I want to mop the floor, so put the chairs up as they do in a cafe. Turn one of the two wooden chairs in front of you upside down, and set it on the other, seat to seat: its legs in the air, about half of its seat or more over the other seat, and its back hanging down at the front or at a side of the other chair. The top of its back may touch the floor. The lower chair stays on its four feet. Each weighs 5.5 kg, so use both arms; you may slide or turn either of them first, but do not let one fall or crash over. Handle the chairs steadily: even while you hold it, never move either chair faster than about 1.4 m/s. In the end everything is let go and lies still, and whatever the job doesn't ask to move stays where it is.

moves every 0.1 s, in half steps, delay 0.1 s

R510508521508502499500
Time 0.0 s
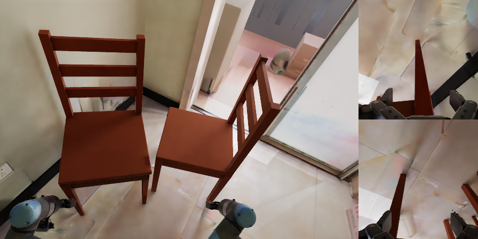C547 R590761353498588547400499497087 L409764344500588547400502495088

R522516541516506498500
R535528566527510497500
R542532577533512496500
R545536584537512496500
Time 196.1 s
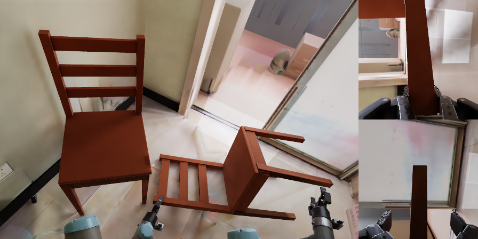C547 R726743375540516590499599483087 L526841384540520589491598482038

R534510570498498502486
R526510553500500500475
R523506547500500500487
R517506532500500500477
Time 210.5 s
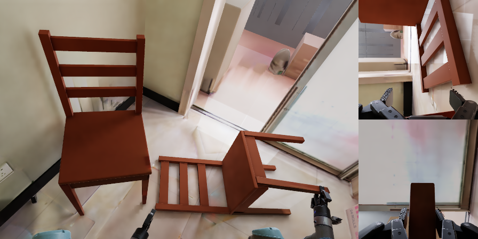C547 R744760385532500595500600500044 L515825358540520589491598482087

R500500500500500500493
hold
R500502498500500500495
hold
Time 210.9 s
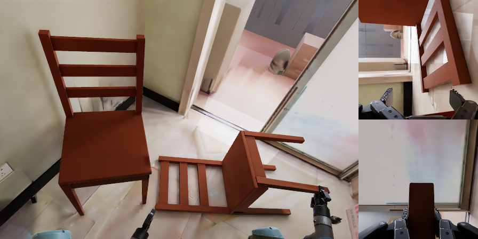C547 R744760385532500595500600500037 L515825358540520589491598482087

R500498498500500500495
hold
R500500498500500500495
hold
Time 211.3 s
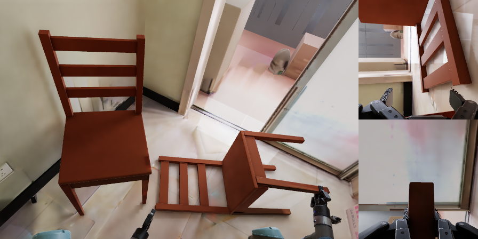C547 R744760385532500595500600500034 L515825358540520589491598482087

R500498498500500500493
R500498496500500500493
R500498498500500500493
hold
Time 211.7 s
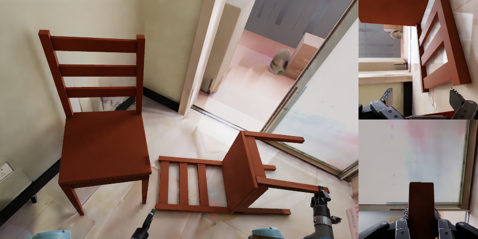C547 R744760385532500595500600500034 L515825358540520589491598482087

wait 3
R500498498500500500466
hold
R500496498
R500496498
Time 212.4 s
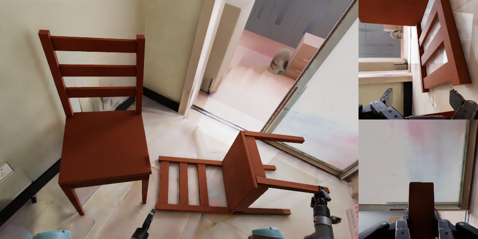C547 R744760385532500595499600500034 L515825358540520589491598482087

R498494498
R498492498
R498490498
R498490498
R496486498500502496490
R494484497
R494482499
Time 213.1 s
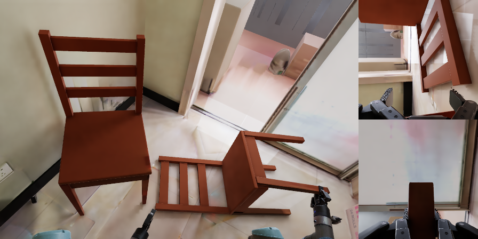C547 R744760385532501595499600500034 L515825358540520589491598482087

R494478499
R494478501
R492478499
R492478499
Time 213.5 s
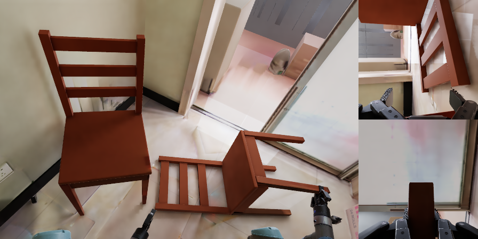C547 R743759385532500595499600500034 L515825358540520589491598482087

R492478499501500494490
R492480501
R492480501
R492478501
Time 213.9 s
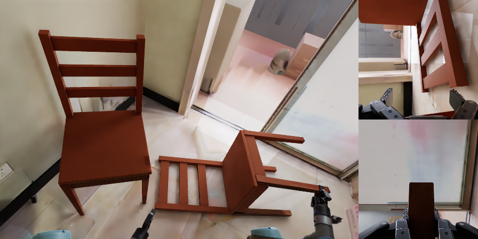C547 R743757385533500595500600500034 L515825358540520589491598482087

R492476501
R492480499
R492480499
R492480499
